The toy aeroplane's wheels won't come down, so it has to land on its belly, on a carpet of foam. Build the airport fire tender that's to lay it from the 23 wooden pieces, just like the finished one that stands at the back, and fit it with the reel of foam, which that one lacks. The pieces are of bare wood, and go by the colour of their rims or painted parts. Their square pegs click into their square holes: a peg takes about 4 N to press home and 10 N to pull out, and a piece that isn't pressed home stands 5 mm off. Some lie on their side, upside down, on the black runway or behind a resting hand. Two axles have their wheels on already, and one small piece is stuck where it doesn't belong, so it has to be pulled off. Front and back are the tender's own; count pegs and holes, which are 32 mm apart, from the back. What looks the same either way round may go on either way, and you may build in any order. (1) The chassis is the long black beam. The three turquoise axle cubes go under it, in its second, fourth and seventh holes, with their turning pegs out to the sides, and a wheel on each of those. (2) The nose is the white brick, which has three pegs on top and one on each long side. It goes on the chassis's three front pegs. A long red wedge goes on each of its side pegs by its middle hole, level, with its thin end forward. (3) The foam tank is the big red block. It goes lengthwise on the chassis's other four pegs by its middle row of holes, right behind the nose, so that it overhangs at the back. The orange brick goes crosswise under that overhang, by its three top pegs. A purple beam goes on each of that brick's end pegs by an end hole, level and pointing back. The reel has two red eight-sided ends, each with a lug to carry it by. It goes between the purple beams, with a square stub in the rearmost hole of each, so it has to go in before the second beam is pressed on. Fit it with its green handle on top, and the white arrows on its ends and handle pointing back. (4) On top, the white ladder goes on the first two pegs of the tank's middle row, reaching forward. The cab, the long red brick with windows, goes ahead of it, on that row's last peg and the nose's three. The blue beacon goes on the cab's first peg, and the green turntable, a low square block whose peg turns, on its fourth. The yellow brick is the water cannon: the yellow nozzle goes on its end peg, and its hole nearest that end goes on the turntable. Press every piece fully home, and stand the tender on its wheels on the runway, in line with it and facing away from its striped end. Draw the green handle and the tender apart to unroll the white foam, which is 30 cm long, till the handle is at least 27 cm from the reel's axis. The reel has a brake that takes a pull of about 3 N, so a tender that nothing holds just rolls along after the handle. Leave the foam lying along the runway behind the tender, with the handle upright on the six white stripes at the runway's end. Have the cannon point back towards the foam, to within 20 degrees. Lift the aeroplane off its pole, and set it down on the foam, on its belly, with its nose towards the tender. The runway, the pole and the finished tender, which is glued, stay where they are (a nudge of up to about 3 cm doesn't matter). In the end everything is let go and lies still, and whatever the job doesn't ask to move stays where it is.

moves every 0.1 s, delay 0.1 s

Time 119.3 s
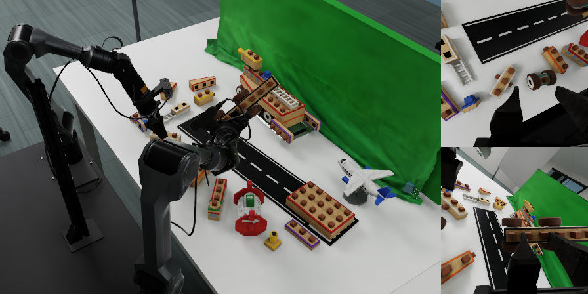C542 R503701504508522597572431510045 L453725514540591490534475409072

L498513491466450510500
R501499501 L498512492466450511500
L499510493467450512500
L501509494467450512500
L502508495467451512500
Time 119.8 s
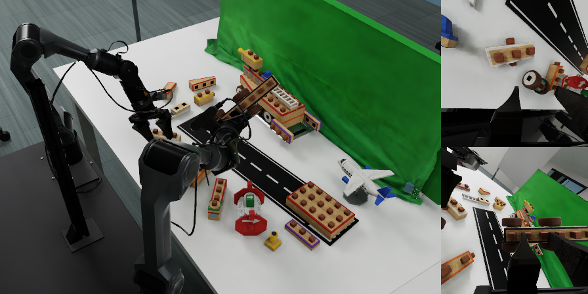C542 R503700504508522597572431510045 L452730512539589475585455472072

L502507496468451512500
L503505497473459510500
L503503498478466509500
L503502500486480505500
L502501500493490502500
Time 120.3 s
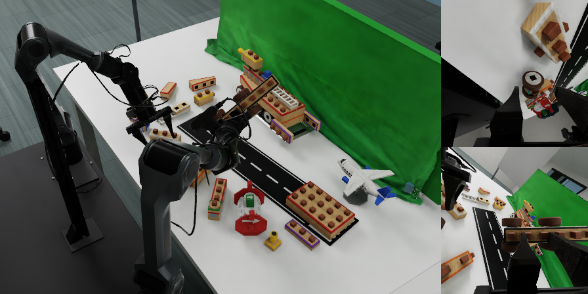C542 R503700504508522597572431510045 L453733511543584467586472543072

L501500499497497500500
hold
hold
hold
hold
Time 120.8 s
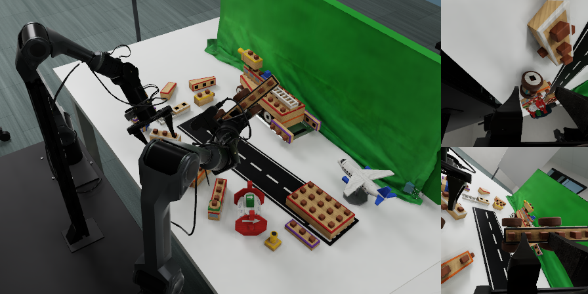C542 R503700504508522597572431510045 L453733511544583466585473546072

hold
hold
hold
L504508497
L507514495
L509516494501499500500
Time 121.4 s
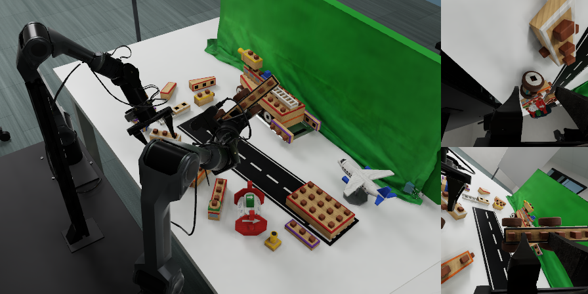C542 R503700504508522597572431510045 L453734510544583466585474546072

L508510496
L507508496
L506507495
L505508495
L505507495
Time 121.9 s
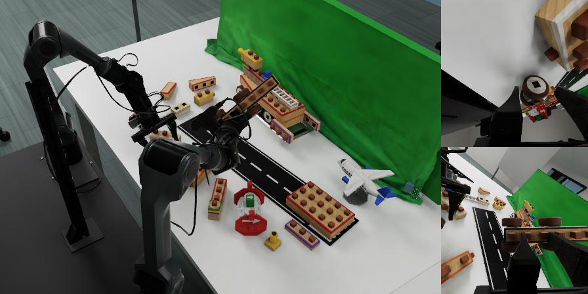C542 R503700504508522597572431510045 L456739509544583467584474547072

L505507495
L505507495
L504507495
L503504497
L502502497
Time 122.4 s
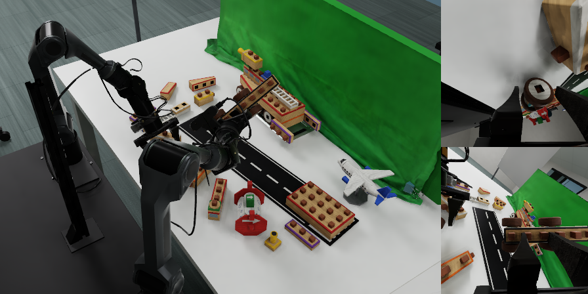C542 R503700504508522597572431510045 L458742507544583467584474547072

L501501498500501500460
L501500498500502500460
L501500498501502499460
L501499499501501499460
L501500499501501499460
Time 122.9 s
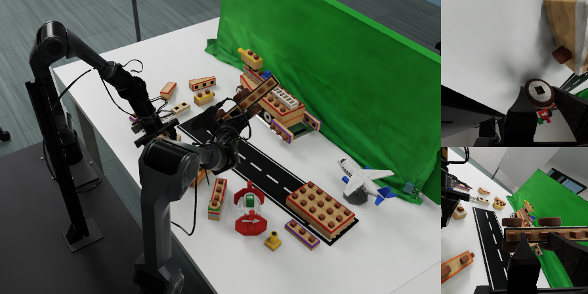C542 R503700504508522597572431510045 L458742507544583467584474547051

L500500499500500500460
hold
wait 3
L500493499
L500487500
L501482500
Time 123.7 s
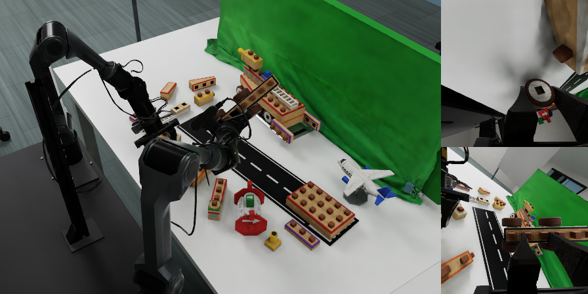C542 R503700504508522597572431510045 L458742507544584467584475547051

L502477501
L503480500
L502486499
L502491500
L503492500
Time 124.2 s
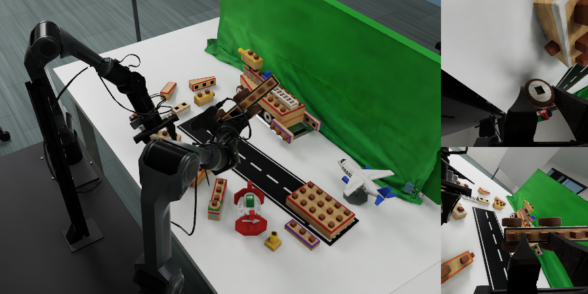C542 R503700504508522597572431510045 L457738507543584468584474547051

L503492500
L503492500
L502494500
L501496500
L501498501
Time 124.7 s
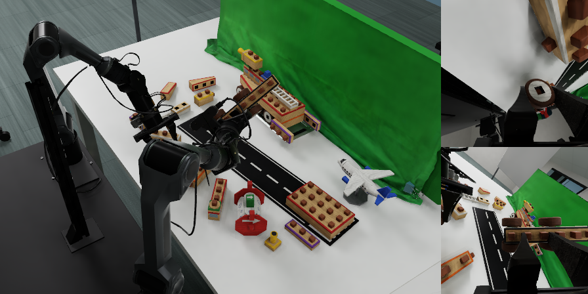C542 R503700504508522597572431510045 L458737507544583467585474546051

hold
hold
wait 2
R500503500496500492490 L499490497505507496490
R500506501492499485490 L497480494509514493490
R501509500487498476490 L493464492519526488490
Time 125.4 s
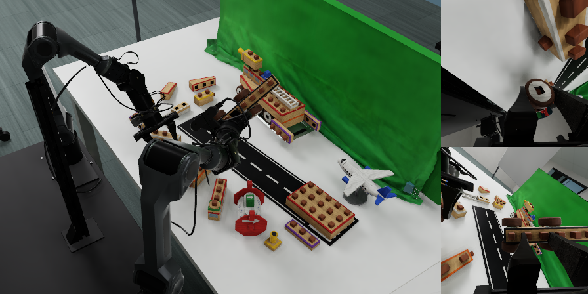C542 R503701504509524597569429512045 L458735507545583468585470543051

R500508500484497470490 L489453489526534484490
R502506498482497466490 L493444501534537483490
R503504496481496464490 L498441515539537484490
R505502494480496464490 L511444535539530488490
R506501493480496464490 L521449548538524491490
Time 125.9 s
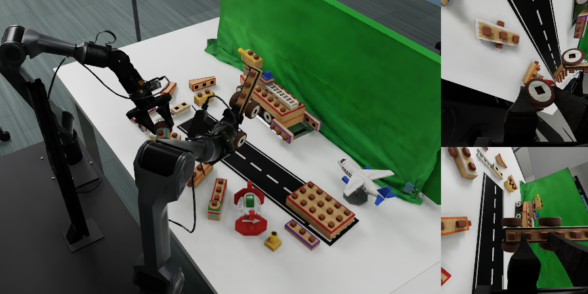C542 R504705504517541590532412534045 L457713508550584480583447486051

R506499492481496466490 L525454557536517495490
R507497491482495468490 L525459563534512499490
R507495491485497474490 L520462567533508502490
R507494492487497478490 L516461569532506503490
R508491490485497475490 L510460570531504505490
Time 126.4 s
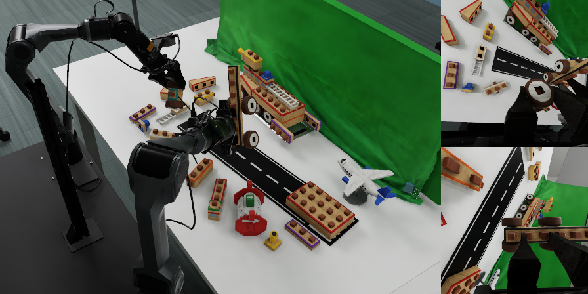C542 R506705501532552579488419558045 L466690534554583513573462443051

R509489488482496471490 L506459570530503506490
R510486485480496468490 L512460565531502507490
R511484483479497467490 L519462560532503507490
R512481481477498467490 L541481529525507502490
R513479479476498466490 L559499500518511498490
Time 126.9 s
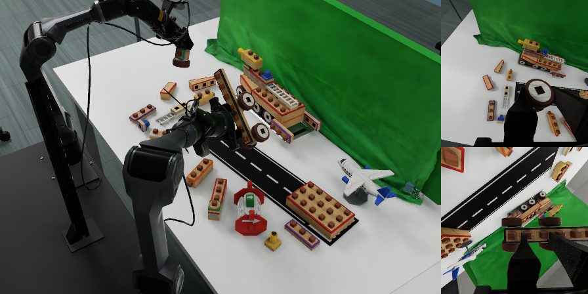C542 R508701497546555570456446572045 L471674558549576542573491432051

R513477478476499468490 L570512472512515494490
R513477477477500470490 L574515458508517492490
R512479479481501476490 L569515448506517490490
R510481481484501480490 L564517444505518490490
R507487487490501487490 L558517438503518490490
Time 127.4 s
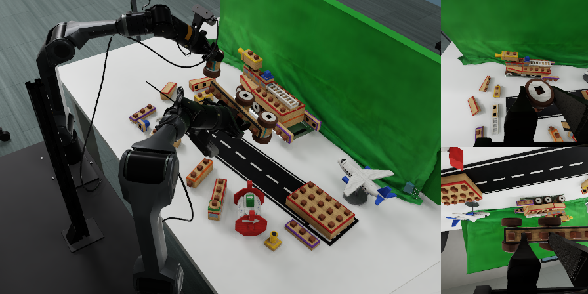C542 R511693491564552556439490579045 L495679546561567542558499418051

R506491491495502493490 L553520434503519492490
R505494494498502496490 L534518440502516494490
R505495495499502497490 L518514448501512496490
R504496495499502498490 L505508466501507497490
R504496495499502498490 L499504480501504498490
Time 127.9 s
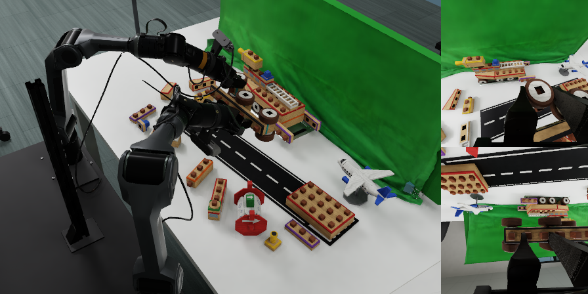C542 R512691489567551554438498579045 L510686523573561530540497408051

R504496496 L499502490500503498490
R502497497 L500498493500502498490
R501498499 L502497494500503498490
L502497494500503498490
L502497494500503498490
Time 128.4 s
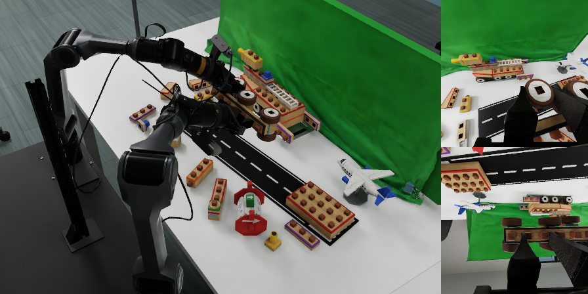C542 R512690488569550553439499580045 L509687522573561530540498408051

L502497494500502498490
L502499495
L502500495
L501500498
hold
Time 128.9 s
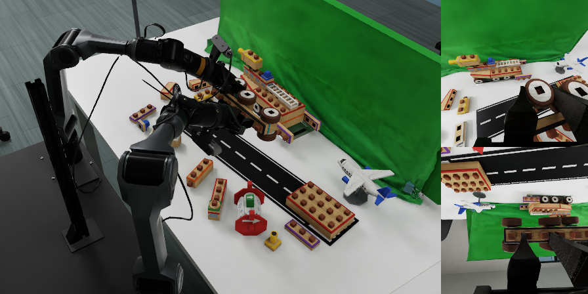C542 R512690488569550553439500579045 L509687520574560529538497408051

hold
hold
hold
L501498499500501500490
L501496499500503500490
L499496498
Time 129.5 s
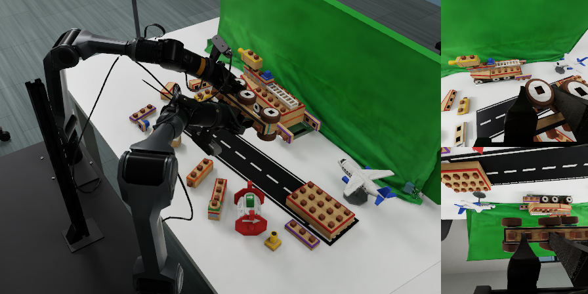C542 R512690488569550553439500579045 L509687520575560529538497407051

L496496497
L495497498
L495499498
L498500498
hold
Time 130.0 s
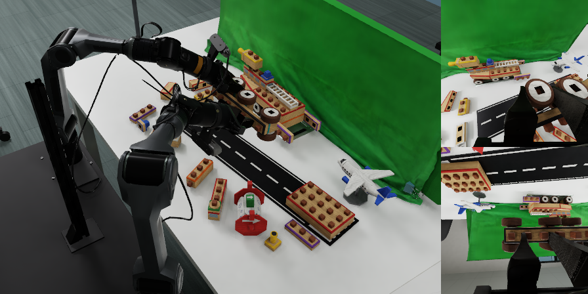C542 R512690488569550553439500579045 L508685519575560527536497407051

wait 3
L499500499
L497500498
L497500498
L496500499
L497500499
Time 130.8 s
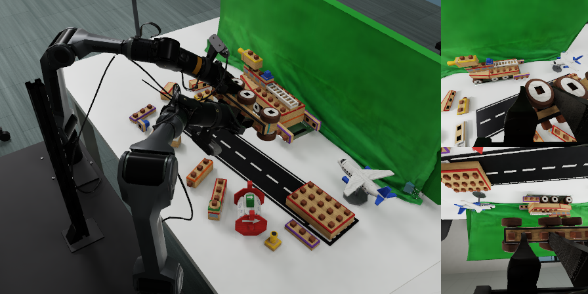C542 R512690488569550553439500579045 L507685518575560527536497407051

L497500498
L498500499
hold
hold
hold
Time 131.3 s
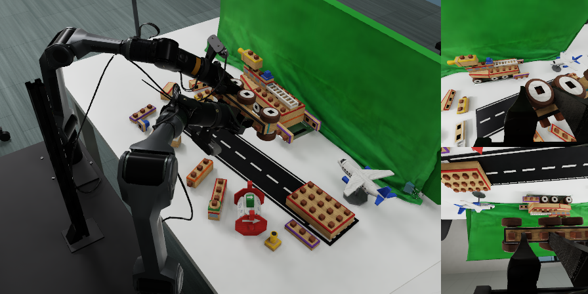C542 R512690488569550553439500579045 L507685518576560527535497407051

R502501499 L497499498
R503501498500501500490 L495499495
R505501498500502500490 L493499494499499501490
R508502497500503499490 L493500492
R509502496500503499490 L493500490
R511502495500504499490 L493500488498501501490
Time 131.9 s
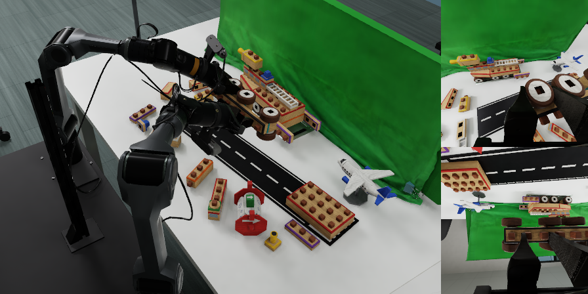C542 R512690488569549553439500579045 L506685518575560528537498407051

R514503494500505500490 L493502487497501502490
R514504494500506500490 L494502486497501502490
R515503493500506500490 L494502486497501502490
R515503493500506500490 L494502486497501502490
R515504493500506500490 L495502486497502502490
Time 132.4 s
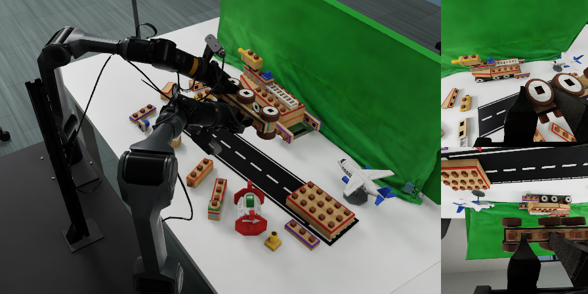C542 R512690489569549554438500579045 L505685518575560528537498407051

R515504493500506500490 L495502486497502502490
R515504493500506500490 L495502487497502502490
R515504493500506500490 L495502487497501501490
R515504493500506500490 L495502487497501501490
R515504493500506500490 L495502486497501502490
R515504493500506501490 L495502486497502502490
R515504493500506501490 L496502486497502502490
R515504493500506500490 L496502486497502502490
R515504493500506501490 L496502486497502501490
R515504493500507501490 L496502486497502501490
R515504493500506501490 L496502486497502501490
R515504493500506501490 L496502486497502502490
R515504493500507501490 L496502486497502502490
R514504493500506500490 L496502487497502501490
R514503493500506500490 L496502487497502501490
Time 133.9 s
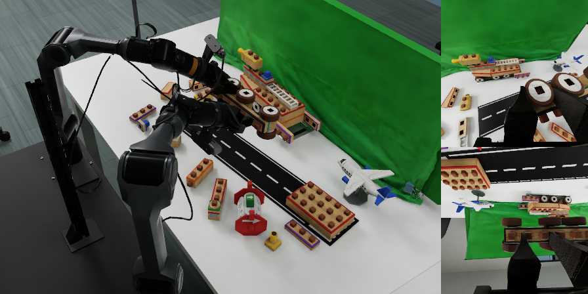C542 R512690489569549554438501578045 L505685518575560529537498407051

R515504492500507501490 L496502486497502501490
R517503492500507501490 L496502485497502502490
R517503492500507500490 L496502485497502502490
R516503492500507500490 L496502485497502501490
R514503493500507501490 L496502487497502501490
R514503493500507501490 L496502487498502501490
R514503493500507500490 L496502487498502501490
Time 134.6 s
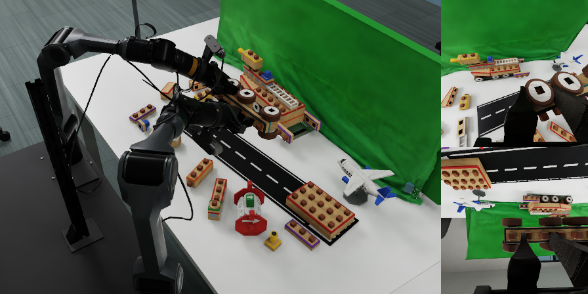C542 R513690488569549553439501579045 L505685517575560528537497407051

R514503493500507500490 L496502487498502501490
R514504493500507501490 L496502487498502502490
R514504493500507501490 L496503487498502502490
R514504493500507500490 L496502487498502501490
R514503493500507500490 L497502487498502501490
R514504493500507501490 L497503487498502502490
R514504493500507501490 L496503487498502502490
R514503493500507500490 L496502487498502501490
R514504493500507500490 L497503487498502501490
R514504493500507501490 L497503487498502502490
R514504493500507501490 L496503487498502502490
R514504493500507500490 L496502487498502501490
R511503494500505500490 L498502490
R508502495500504501490 L499502493499501501490
R505502496500503500490 L499501495
R503501497500502500490 L500501497
R500501498500501500490 L501501499500500500490
R500501499 L501500500
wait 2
L501501499500501500514
L501501500500501500507
hold
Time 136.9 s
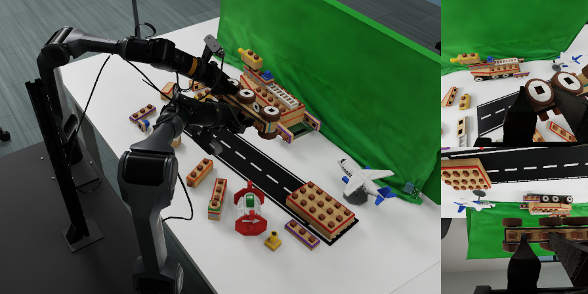C542 R513690488570549552439501580045 L505685516575560527537496407056

L502501502
R497500502 L502501503
R497500502 L501501503
R497500502 L501501503
R498501501 L501501503
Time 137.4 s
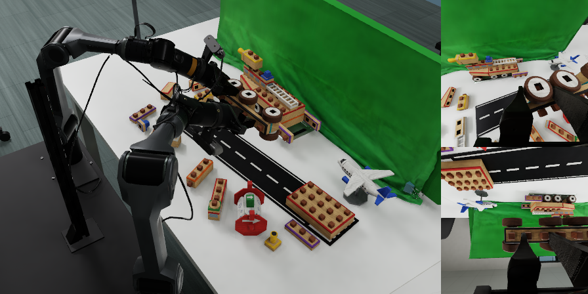C542 R514690487571549551441501580045 L505685516576560526536496407058

R498500501 L501501502
L500501502
L500501502
L500501502
hold
hold
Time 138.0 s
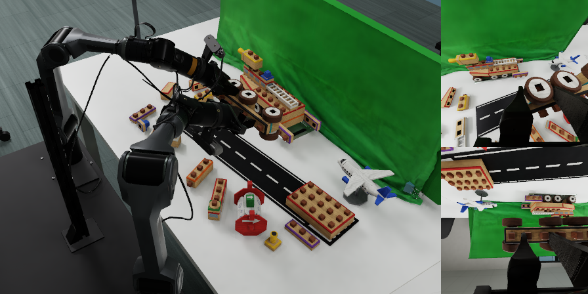C542 R514690487571549551440501580045 L505684516576560527536496407058

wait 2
L494496497
L488492495
L482488494
L478486493
L474484492
L472483491
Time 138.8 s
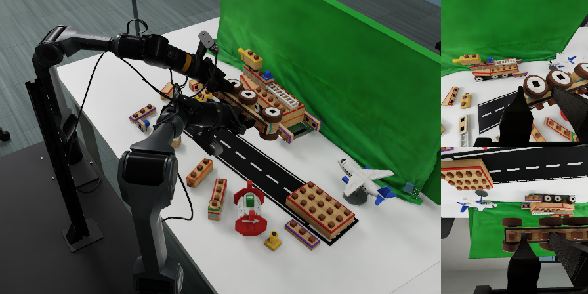C542 R514690487571549551440502580045 L500680515576559526536496407058

L479489493
L487495496
L493500498
L494502499
L495502498
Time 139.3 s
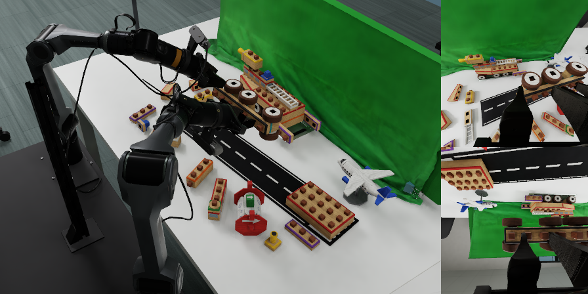C542 R514690487571549551440502580045 L496676513576559527536495407058

L495501498
L496500499
L497500500
hold
hold
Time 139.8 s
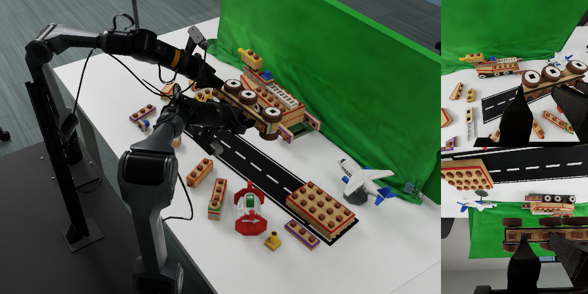C542 R514690487570549551440502580045 L495677513576560527536496407058

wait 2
R504496495502502501490
R509491490504506501490
R514483482507511502490
R521476474510516503490
R525470467512519503490
R526467465514520503490
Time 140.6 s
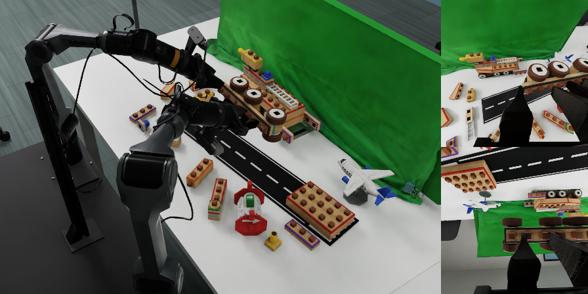C542 R517686483574548548447496585045 L495677513575560527536496407058

R524466464515520502490 L500496510500497501500
R522467463515520502490 L500491520500495500500
R520469462514520502490 L498483538500490500500
R519469460514520502490 L497476552501487499500
R518470459515520502490 L495484557501485500500
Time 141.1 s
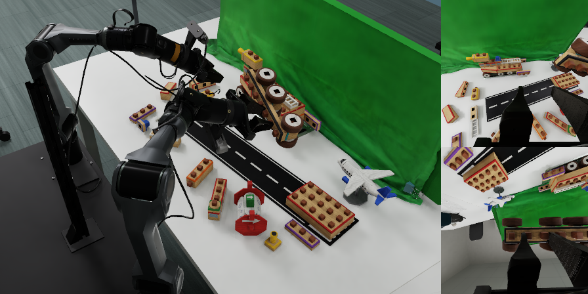C542 R525676470583543536471479593045 L494674519573560531542496409058

R516471458515520502490 L494496557500486500500
R514472458516520501490 L497512538500491501500
R513473457516520501490 L500523519500496501500
R508477457520522504490 L503520505
R504479457524523506490 L505509503
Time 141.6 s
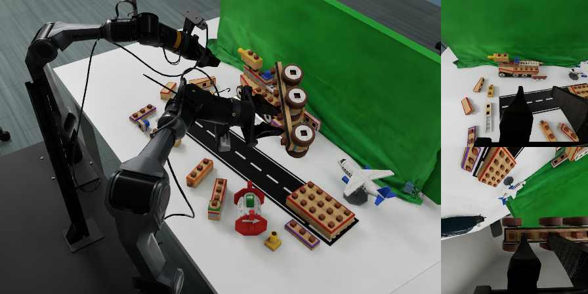C542 R531667455589541521496461592045 L490676535567562541555497416058

R494492471530522511490 L505499503
R486503485533519515490 L504497503
R479513503533515518490 L504497503
R475518514532511519490 L504497503
R472520519530510520490 L503498502
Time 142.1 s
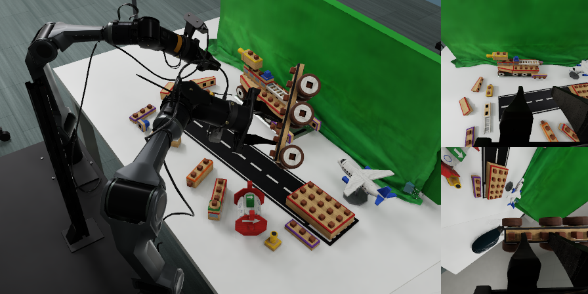C542 R527668448585551515528432568045 L491677535567562541554497416058

R471521520527510520490 L502499502
R470521520525511520490 L501500502
R469522520523511521490
R468522519521512521490
R467522519520513522490
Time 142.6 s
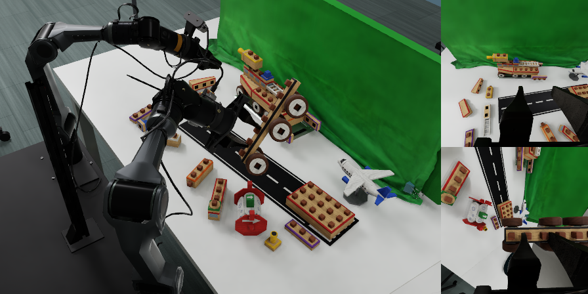C542 R514677455571566525557426535045 L491676536568560541554497416058

R465522517518513522490
R464521516517514522490
R463520514515515523490
R463520513514515523490
R462520512512516523490
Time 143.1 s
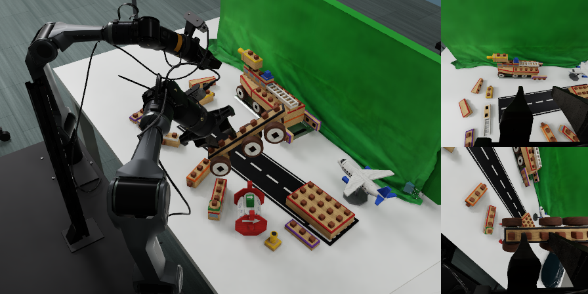C542 R498685461554578531582443504045 L491676536568560541554497416058

R460518511511516523490
R459518509509517523490
R459517507508517524490
R459517506506518523490
R459517506504519522490
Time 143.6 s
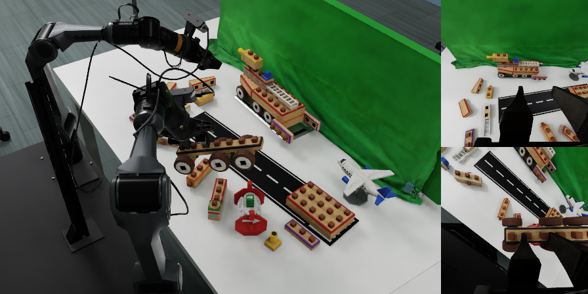C542 R481693465534588533593473476045 L491677536568561541554497416058

R461520509503520520490
R463522511503521518490
R468525515502522514490
R471527520502521511490
R477529524501520507490
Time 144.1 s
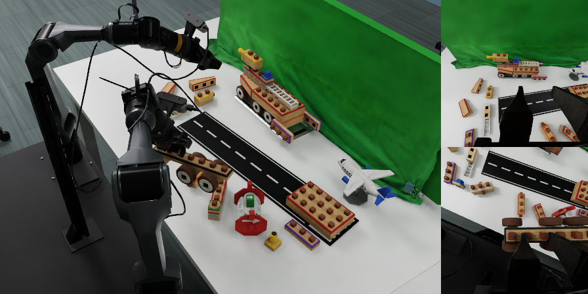C542 R466701468522593530586497448045 L491677536568561541554497416058

R481529526501519504490
R484530526502518501490
R485532525502517499490
R485532523503516498490
R485533522503516498490
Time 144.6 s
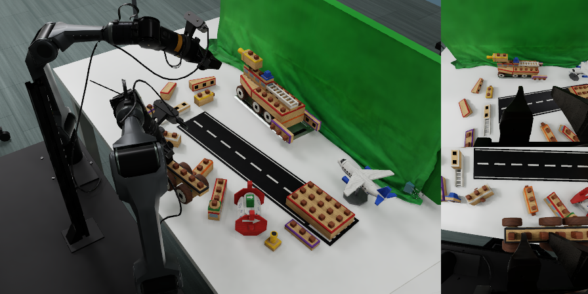C542 R458715477525594525569501427045 L491677536568561541554497416058

R487529518503513498490
R489525515503511498490
R494514509502506498490
R498506505501503498490
R500501502
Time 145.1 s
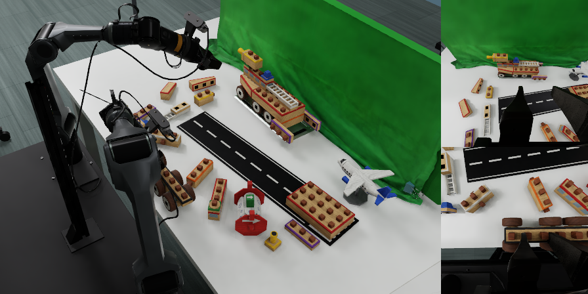C542 R452725483531592524557503418045 L491677536568561541554497416058

hold
R502500501
R502500501
hold
hold
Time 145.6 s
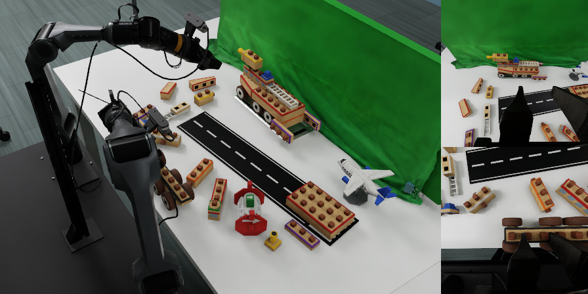C542 R452725484531592525556503418045 L491677536568561541554497416058

R502501498
R502501498
R501500498
R501500498
hold
hold
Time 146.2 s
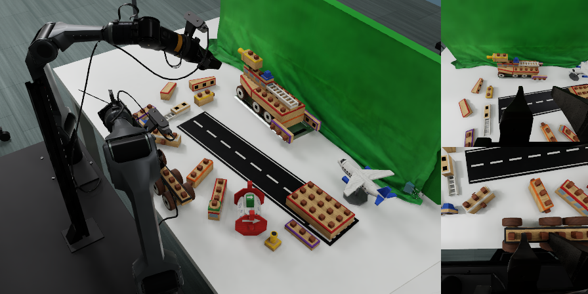C542 R452725484532592525557502418045 L491677536568561541554497416058

hold
R500505499
R500509499
R500511499499500501490
R500513500
R499511501
R499511501
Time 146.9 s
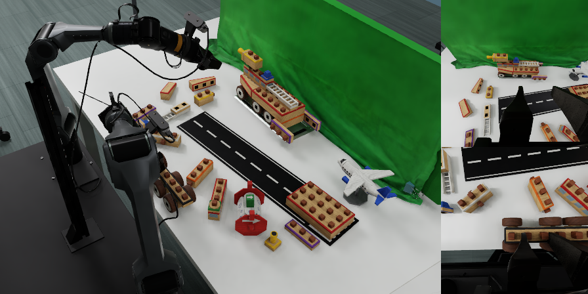C542 R453728483532592523557501418045 L491677536568561541554497416058

R500511501
R500511501
R501508500
R501505500
R501504500
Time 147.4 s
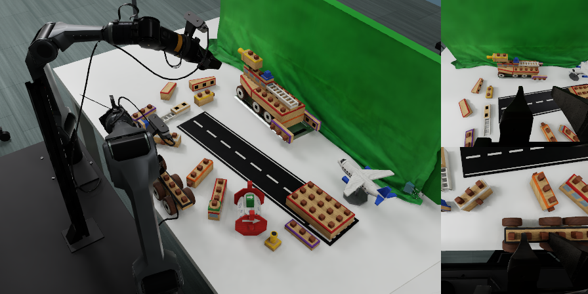C542 R452730483532592523557501418045 L491677536568561541554497416058

R501503500
R501503500
R501503500
hold
hold
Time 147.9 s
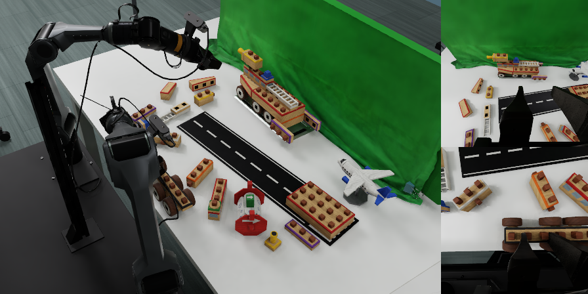C542 R452731483531592524557502418045 L491677536568561541554497416058

hold
hold
hold
R501501499500500499514
R501500499500500499507
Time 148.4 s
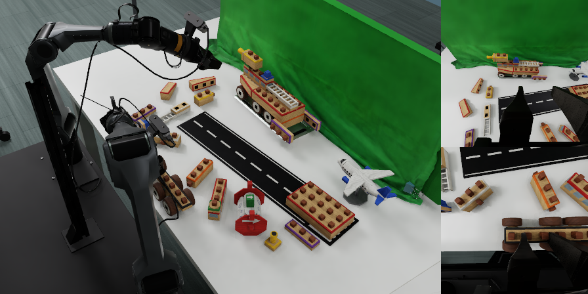C542 R452731484531592524557502418045 L491677536568561541554497416058

hold
hold
hold
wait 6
R496493498
R493485495
